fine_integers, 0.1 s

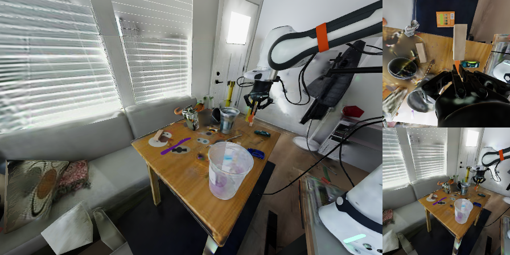R 439 -161 102, 0 -1 -100, -100 0 0, 13. Camera 392 505 371, 47 -70 -54, -83 -56 1
43934,-16113,10240,22183,-22166,41,1343

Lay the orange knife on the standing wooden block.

43661,-15938,9879,22174,-22157,-11,57
